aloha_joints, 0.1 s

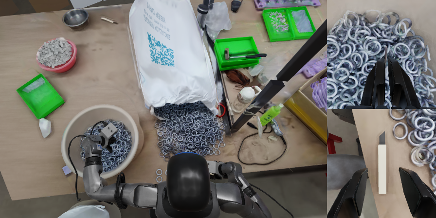R joints 15 -44 12 -42 -19 32 66, 110 -128 48, 5 47 -88, 99 -13 -2, 42. L joints -17 82 -11 18 -29 25 -61, 253 315 95, 30 -36 -88, -71 -71 5, 4. Camera -6 60 1084, 39 2 -92, 0 -100 -2
[-0.298, 1.431, -0.199, 0.313, -0.514, 0.442, -1.065, 0.05, 0.260, -0.770, 0.213, -0.739, -0.324, 0.552, 1.155, 0.51]

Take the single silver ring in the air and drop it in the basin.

[-0.297, 1.442, -0.198, 0.326, -0.502, 0.445, -1.060, 0.00, 0.265, -0.772, 0.207, -0.743, -0.332, 0.558, 1.156, 0.51]
